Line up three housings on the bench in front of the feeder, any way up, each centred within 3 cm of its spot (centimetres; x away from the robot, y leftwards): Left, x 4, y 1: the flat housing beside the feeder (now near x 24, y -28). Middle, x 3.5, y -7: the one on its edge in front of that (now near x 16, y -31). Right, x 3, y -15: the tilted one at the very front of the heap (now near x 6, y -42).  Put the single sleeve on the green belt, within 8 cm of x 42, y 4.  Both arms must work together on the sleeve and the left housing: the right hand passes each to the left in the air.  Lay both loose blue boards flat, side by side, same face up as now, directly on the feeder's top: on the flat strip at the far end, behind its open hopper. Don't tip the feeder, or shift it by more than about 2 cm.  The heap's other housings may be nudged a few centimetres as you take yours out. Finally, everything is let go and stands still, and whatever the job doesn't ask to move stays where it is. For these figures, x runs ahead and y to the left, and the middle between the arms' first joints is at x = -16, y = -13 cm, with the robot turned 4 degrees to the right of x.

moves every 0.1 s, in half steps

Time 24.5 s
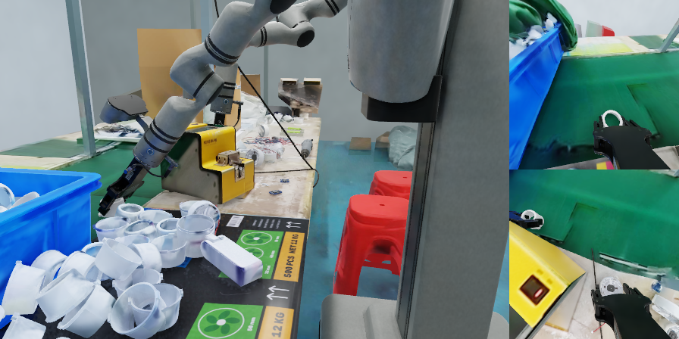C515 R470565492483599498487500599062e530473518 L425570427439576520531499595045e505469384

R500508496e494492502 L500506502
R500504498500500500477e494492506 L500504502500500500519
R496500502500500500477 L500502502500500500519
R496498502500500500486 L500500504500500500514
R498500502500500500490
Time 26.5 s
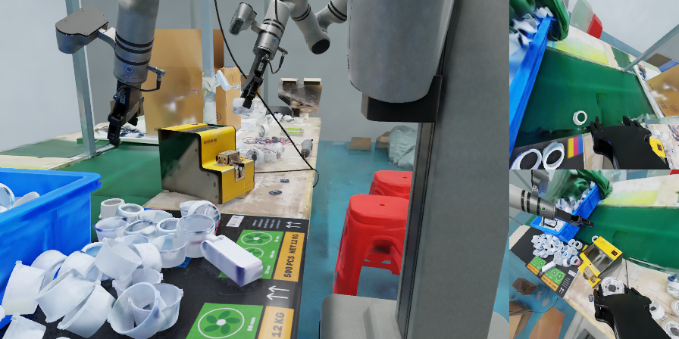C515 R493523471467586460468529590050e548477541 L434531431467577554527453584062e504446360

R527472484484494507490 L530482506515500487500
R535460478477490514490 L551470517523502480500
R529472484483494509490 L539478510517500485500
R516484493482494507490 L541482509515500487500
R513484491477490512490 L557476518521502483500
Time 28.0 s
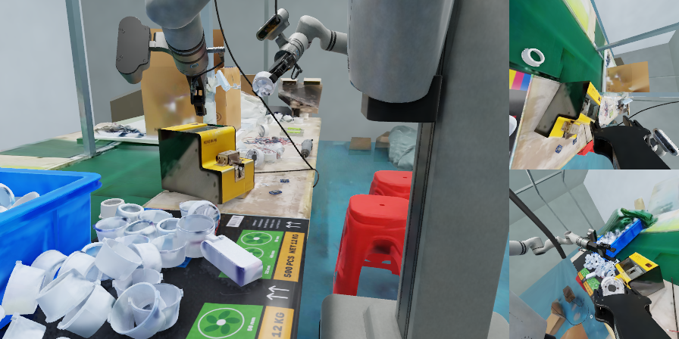C515 R505509464463538416435554553050e587484544 L474514443499545589500411545062e521460348

R510488495478494505490 L549490509517502485500
R512486495475490512490 L559482512521502483500
R508490497478494507490 L553484513517502485500
R510488495478492507490 L551484511519502485500
R512484495475490514490 L561480512523502482500e541540507
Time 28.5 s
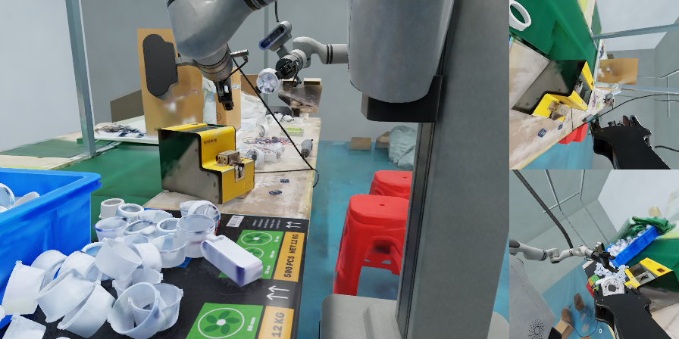C515 R507507463467518408426555538050e588487539 L488509446506529596488405529062e528467347

R510486495479492509490 L555486510519502483500e537536508
R510484493479492509490 L555486510519502485500
R508484495477490512490 L555484512519502483500
R508486495479490509490 L553486511517502483500
R504488496488494505490 L528490506511502491500
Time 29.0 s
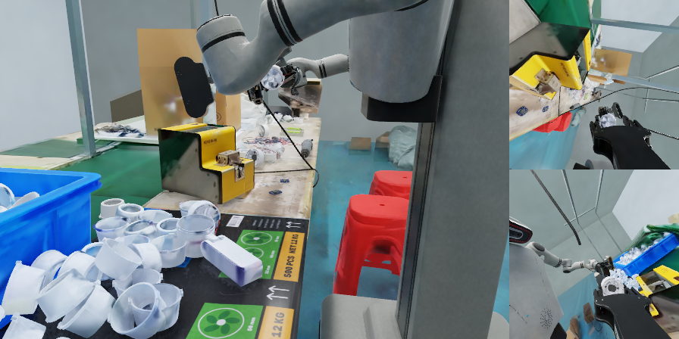C515 R510505462473499404419553523050e582490535 L501506448511512599476404515062e537474349

R504490496490496505490 L524492506510502493500
R504490498488496507490 L526492506509500491500
R506492498488496505490 L528494506509502491500e525520508
R504492498490496505490 L522494505508502493500e521518511
R502492498492496503490 L518496505506500496500
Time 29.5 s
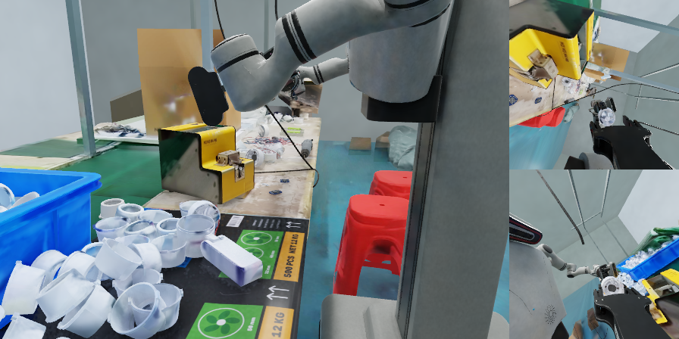C515 R511504462476491403416552516050e578491534 L506504449512504599470405507062e541477351

R502492498494496502490 L516498503504500496500
R502494500494498504490 L514498503504500496500
R502494500494498504490e491496509 L514496503504502496500
R502492498494498502490e491496511 L514496503504502496500
R500496502 L510496503
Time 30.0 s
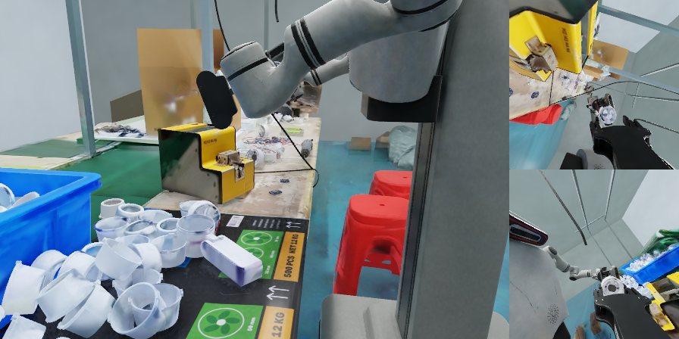C515 R511502461478486403414550512050e576490534 L510503450513501599467406505062e543478351

L506500502
hold
hold
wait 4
L504498524
L505498542
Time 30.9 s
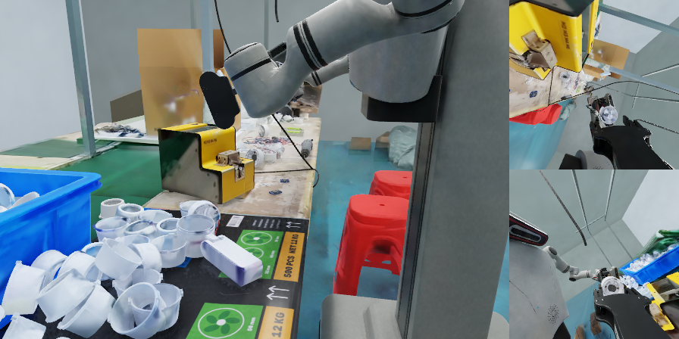C515 R511502462478485403414550512050e576490534 L510503453512500599467406505062e544479352

L507496542
L504498534
L504498530
L504498524e503514516
L503498520e505514516
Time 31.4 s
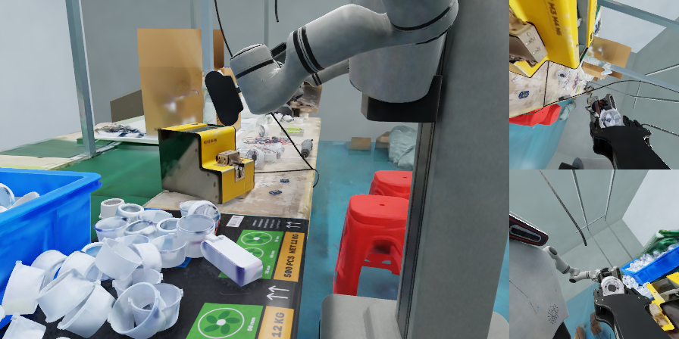C515 R511502462478485403414550512050e576490535 L511502461513501599466406505062e544482355

L503498514
L501498512
Re495494510 L501498512
Re495494510 L503500514
R496502502 L503500510
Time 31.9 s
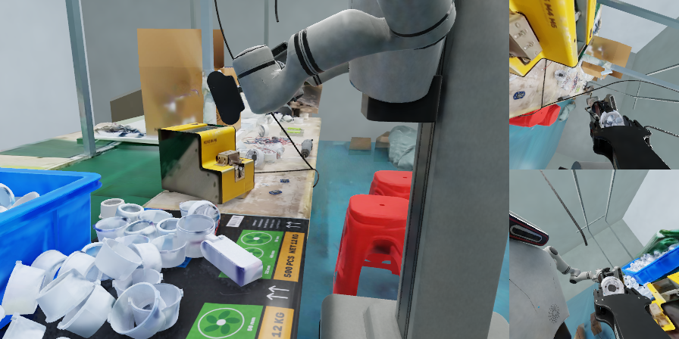C515 R511502462479485403414550511050e576489536 L512502464512500599467406505062e544483356

L502498506
L500498506
L500498504502500500477
L500498502502500500477
L500498502500500500486
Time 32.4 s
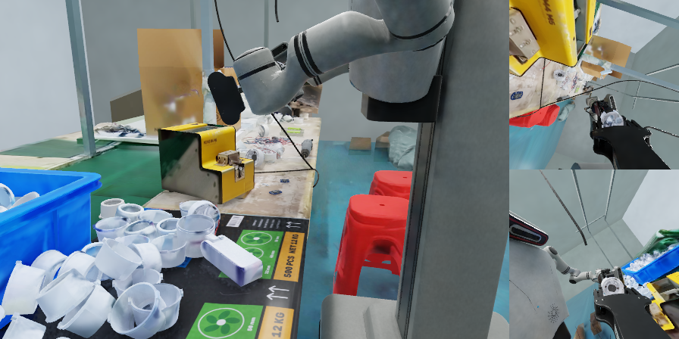C515 R511502462478486403414550512050e575489536 L512502464512500599466406504052e544483357

L502500502500500500489
L502500500500502500489
L502500500500502500489
R500498500500500500514
R500498500500500500513
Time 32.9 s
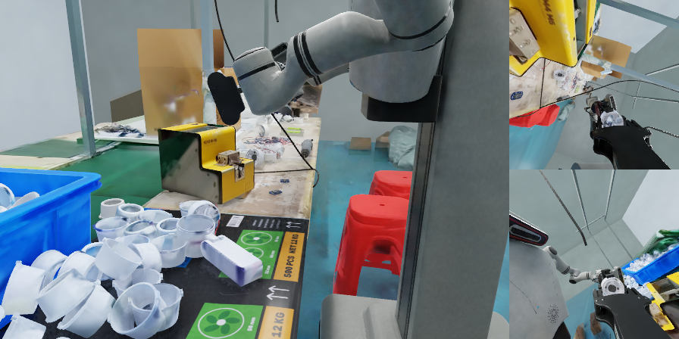C515 R511502462479486403414550512056e575489536 L512502464512500599466406504052e544483357

R500500500500500500510
hold
hold
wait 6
R501500512 L497502478
R503502522 L495504456500500502490
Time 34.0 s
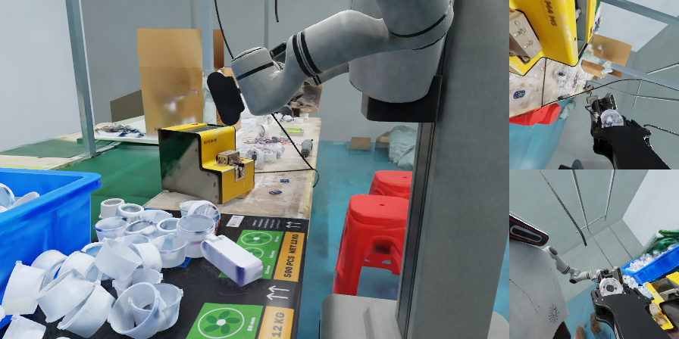C515 R511502463478485403414550512062e576489537 L512503462514500599467406504052e543483357

R503504520512498497500 L493514458495510512490
R503506512524496494500 L500522470491520523490
R501510510530498494500 L501524480492524527490
R501514510532498494500 L503528480492524527490
R503514510532498494500 L501528480492524527490
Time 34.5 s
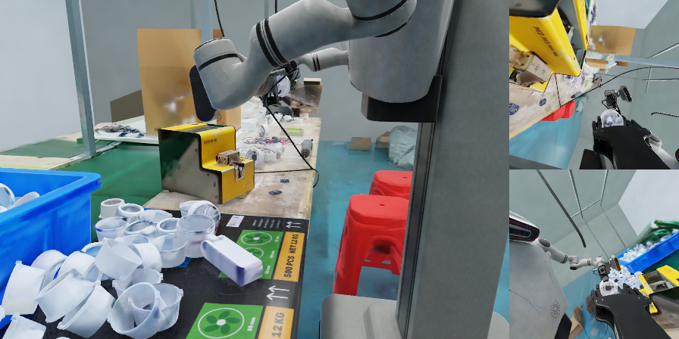C515 R512503465481507402417551520062e578484545 L512509454530511595489402515052e532479357

R503514508532498494500 L501528478490526525490
R501514508532498494500 L503528480490526525490
R501512510532496494500 L503530480490524527490e463490520
R501512510532496494500 L503530478490524527490e467490520
R501512510534496494500 L503530480492524527490
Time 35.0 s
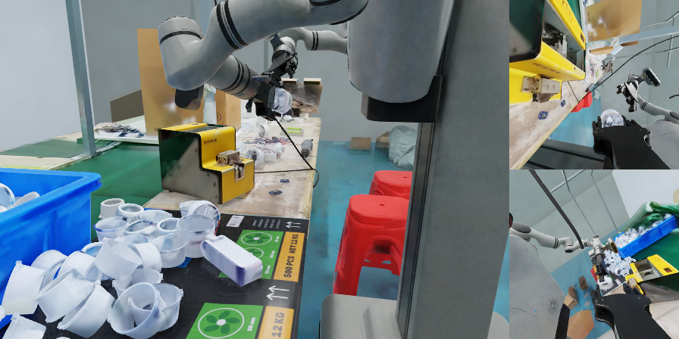C515 R512506466484532406420551531062e577477553 L513517449545527585514404523052e522475361

R501510510534496496500 L501528480492524525490
R499510510532496496500 L503530478490524525490
R501512510532496496500 L503530480490526527490
R499510508532496496500 L503530480490526527490
R499508510532496496500 L501528480492524527490
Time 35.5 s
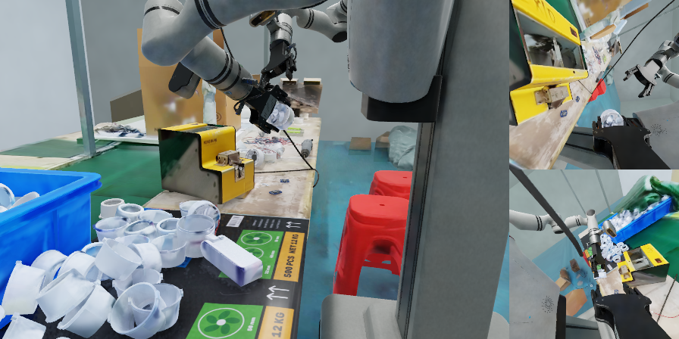C515 R512508468490560420422546544062e566465560 L514525443554548569544414525052e514470364

R497510510532494496500 L499530478492524527490
R499512512532494496500 L499532478490524525490
R499510512532494494500 L501530480490524527490
R499512512532494494500 L501530478492524527490
R495512512532494496500e434466478 L499530478492524527490
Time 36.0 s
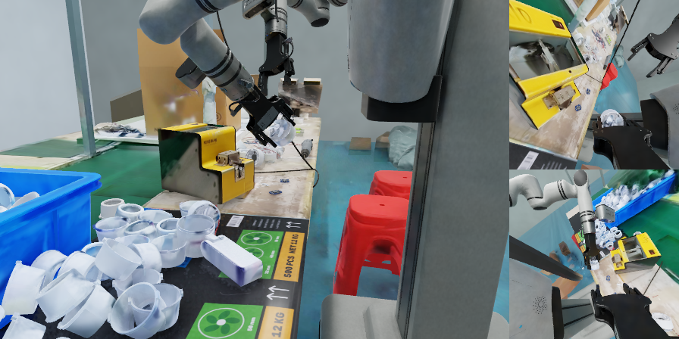C515 R512511471497580440424537553062e549453559 L515533437555566552568429519052e511467364

R495512514532496496500 L499532478490524527490
R497512512530496494500 L499530480492524527490e500502502
R497514514530494494500 L499530478492524527490e502504500
R495514514530494494500 L503530480492524525490
R491520519530494494500 L503532480490524525490
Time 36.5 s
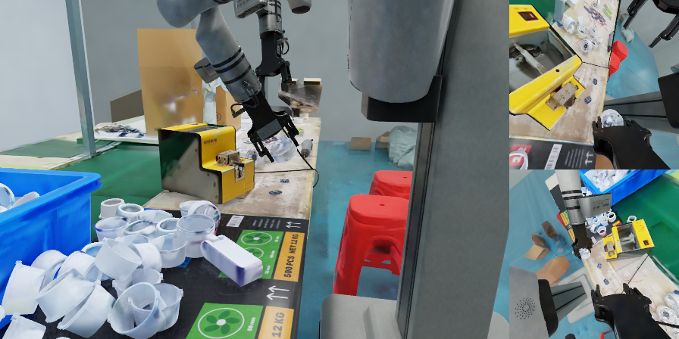C515 R511515475504593463424527559062e534446550 L515541431547582533586449507052e511466364

R488528525530496494500 L499530480490524527490
R482540535530496492500 L497526484492524527490
R479548543530496492500 L497526484492524527490
R488530527520498497500 L497516492495514516490
R488530525516496497500 L498512494497512514490
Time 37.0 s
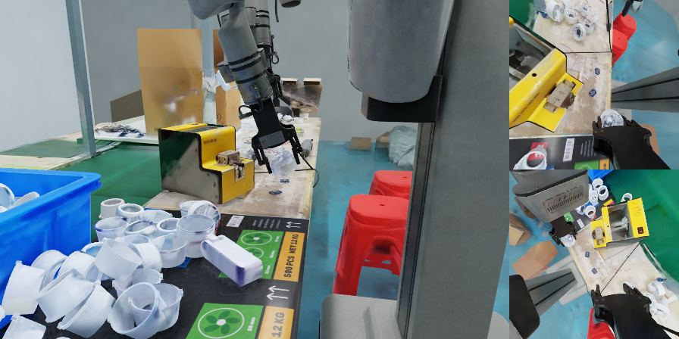C515 R506524483510598485423517562062e525443540 L515547427534592519594467493052e510465364

R480542539520496495500 L497518492495518518490
R482540537520500495500 L501516492495516516490
R482538533520498495500 L500520494495516516490
R479546541522496495500 L499528492495518518490
R482540535518498497500 L502526494495516516490
